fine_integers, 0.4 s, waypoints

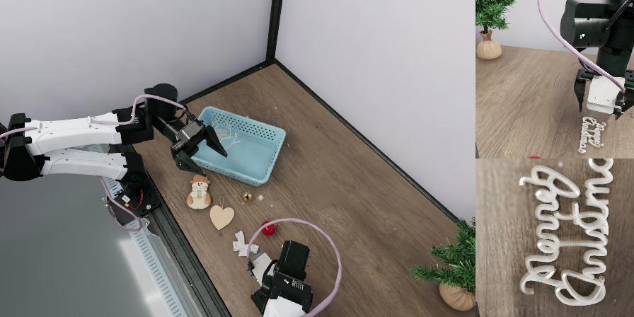R 165 -194 46, 10 7 -99, 100 0 10, 71. L 183 108 258, 23 -97 -12, -97 -23 0, 71. Camera 29 -214 832, 31 44 -84, 82 -57 0
16469,-19411,4596,21994,22122,1897,7089,18314,10758,25844,14766,-11611,13109,7058

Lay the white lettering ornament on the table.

15341,-19455,9623,22071,22159,1928,7116,18302,10764,25829,14775,-11600,13104,7134
